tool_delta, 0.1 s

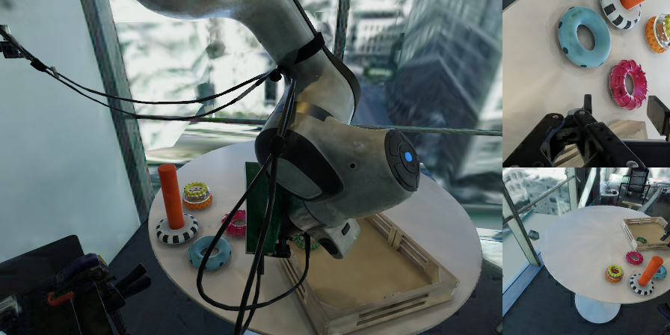R 8 383 449, -44 72 54, -1 -60 80, 57. Camera 495, -1 48 88, 100 1 0

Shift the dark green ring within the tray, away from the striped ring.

R459506498500504526518
